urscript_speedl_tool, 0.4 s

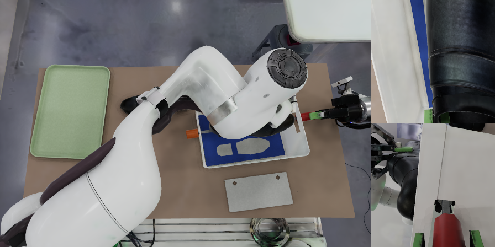R 428 747 205, -99 -1 -12, -3 98 21, 44. L 154 656 205, -3 99 12, 9 12 -99, 4. Camera 847, 0 97 23, 100 0 0

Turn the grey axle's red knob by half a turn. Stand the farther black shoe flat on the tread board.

speedl(in_tool([0.000, 0.000, -0.001, 0.01, -0.01, 0.49]), a=5) # right
rq_move(120) # right
speedl(in_tool([0.000, 0.000, 0.000, 0.00, 0.00, 0.00]), a=5) # left
rq_move(255) # left
